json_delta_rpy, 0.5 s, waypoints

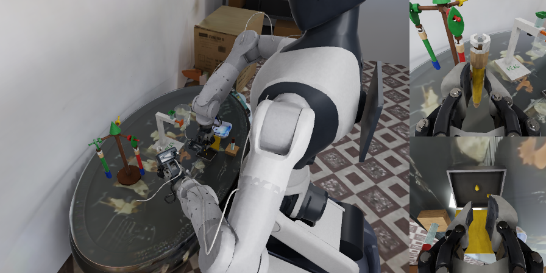R 353 -70 62, 0 1 -100, 100 -7 0, 17. L 394 213 237, 90 -42 -3, -42 -91 0, 16. Camera -47 700 958, 34 -64 -69, -89 -47 0

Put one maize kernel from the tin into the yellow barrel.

{"right": {"position": {"x": -5.1, "y": -4.9, "z": -47.8}, "rotation": {"roll": -0.3, "pitch": 0.2, "yaw": 0.0}}, "left": {"position": {"x": 0.0, "y": 0.1, "z": -0.1}, "grip": 0.00}}
